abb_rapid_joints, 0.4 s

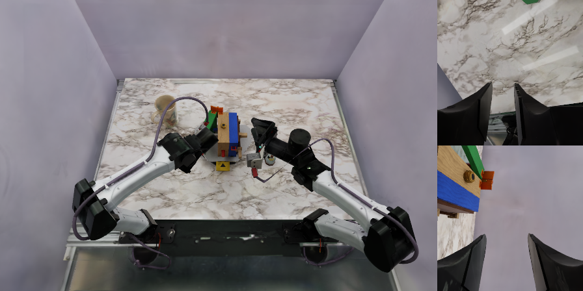R joints 30 60 35 17 -23 -92, 310 -82 252, 58 80 -15, 12 10 99, 53. L joints -49 77 71 -68 -28 -10, 216 175 173, 51 14 -85, -47 -78 -41, 27. Camera -162 46 951, 50 -1 -87, -1 -100 1
T_ROB_R: MoveAbsJ [29.8,60.3,34.8,16.7,-23.3,-91.9], vmax, fine, tool0;
T_ROB_R: g_MoveTo 53.0;
T_ROB_L: MoveAbsJ [-49.4,77.5,70.8,-68.0,-28.3,-9.8], vmax, fine, tool0;
T_ROB_L: g_MoveTo 27.0;

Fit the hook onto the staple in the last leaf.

T_ROB_R: MoveAbsJ [19.7,59.4,35.5,4.7,-31.7,-78.9], vmax, fine, tool0;
T_ROB_R: g_MoveTo 53.6;
T_ROB_L: MoveAbsJ [-56.1,77.3,65.6,-66.5,-33.9,6.8], vmax, fine, tool0;
T_ROB_L: g_MoveTo 26.3;
